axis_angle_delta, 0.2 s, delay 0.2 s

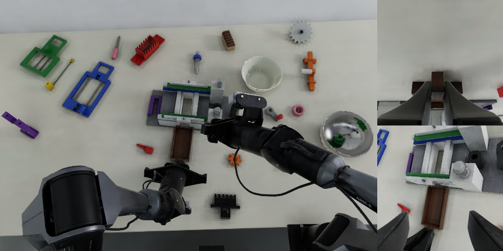R 258 -67 171, 50 43 -75, 4 -88 -47, 61. L 210 42 21, 64 -8 -77, 14 99 1, 12. Camera -17 -1 830, 40 1 -92, -2 -100 -2

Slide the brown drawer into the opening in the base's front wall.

right gripper: 6.0
left position: 1.0 -0.2 0.1; rotation: -0.93 -0.34 0.14 0.4; gripper: 0.0
